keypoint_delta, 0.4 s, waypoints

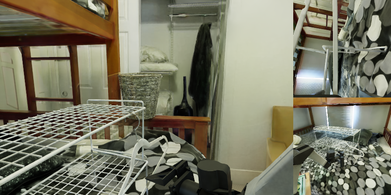R 14 367 512, -67 15 73, 24 97 2, 67. Camera 512, 0 18 98, 100 0 0

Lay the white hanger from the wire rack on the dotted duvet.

R493490505501486499497496503
